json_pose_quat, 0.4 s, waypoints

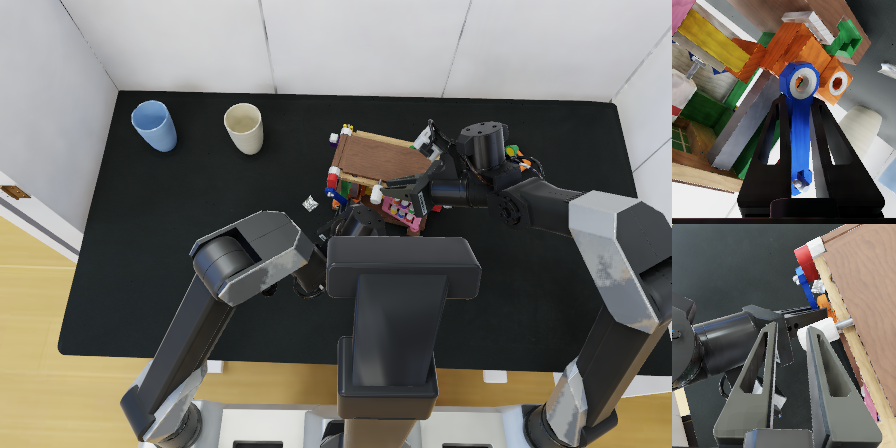R 358 -43 215, 26 82 -50, 79 -48 -38, 21. L 386 32 82, 85 -1 -53, -33 76 -56, 15. Camera -30 40 968, 39 1 -92, 1 -100 -1
{"right": {"position": [0.358, -0.043, 0.215], "rotation": [0.377, -0.797, -0.341, -0.327], "gripper": 0.021}, "left": {"position": [0.386, 0.032, 0.082], "rotation": [0.455, -0.299, 0.820, -0.174], "gripper": 0.015}}

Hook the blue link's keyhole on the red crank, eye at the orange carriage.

{"right": {"rotation": [0.377, -0.797, -0.340, -0.327], "gripper": 0.022}, "left": {"position": [0.387, 0.038, 0.074], "rotation": [0.513, -0.238, 0.820, -0.087], "gripper": 0.000}}
